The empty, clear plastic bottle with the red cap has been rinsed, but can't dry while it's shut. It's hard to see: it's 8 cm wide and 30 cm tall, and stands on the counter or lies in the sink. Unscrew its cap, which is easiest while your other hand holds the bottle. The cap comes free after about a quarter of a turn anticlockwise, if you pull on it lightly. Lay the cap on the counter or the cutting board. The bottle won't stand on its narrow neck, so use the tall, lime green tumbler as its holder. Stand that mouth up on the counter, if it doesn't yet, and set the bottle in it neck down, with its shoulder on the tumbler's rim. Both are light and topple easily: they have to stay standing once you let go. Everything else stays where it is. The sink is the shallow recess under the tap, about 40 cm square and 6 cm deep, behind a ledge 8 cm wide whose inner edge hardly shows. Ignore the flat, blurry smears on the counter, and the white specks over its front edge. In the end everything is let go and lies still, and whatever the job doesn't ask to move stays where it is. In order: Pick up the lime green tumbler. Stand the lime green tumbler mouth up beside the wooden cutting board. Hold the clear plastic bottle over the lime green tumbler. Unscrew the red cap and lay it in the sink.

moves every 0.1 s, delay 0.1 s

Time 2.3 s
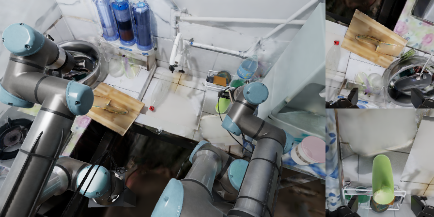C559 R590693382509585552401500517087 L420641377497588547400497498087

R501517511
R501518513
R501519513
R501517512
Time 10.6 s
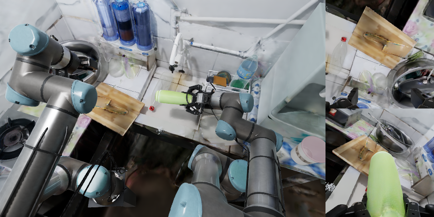C559 R527692379429556542513452587055 L426645381503588547401507493087

L566542535496482467500
L573546534494481463500
L577548531492480460500
L580549525489479458500
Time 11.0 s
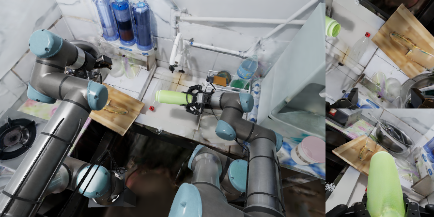C559 R527692379429556542513452587055 L441654389520586546408532479087

L581549519486479457500
L580548511482480456500
L578546504480481457500
L575543496477482458500
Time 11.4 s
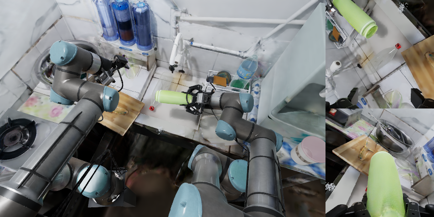C559 R527692379429556542513452587055 L463667394545579542433560456087

L570539488475484460500
L564536481474486462500
L557531476473488465500
L550527472474490468500
